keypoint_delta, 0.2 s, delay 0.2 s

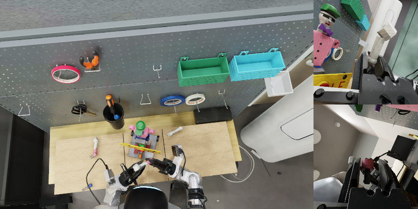R -22 968 135, -85 -44 28, -38 89 26, 31. L -48 954 117, 69 -50 52, 48 -22 -85, 16. Camera 1257, 1 93 36, 100 -1 0

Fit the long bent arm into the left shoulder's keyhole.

R499497501499504499502496497 L500500500492504513507497487
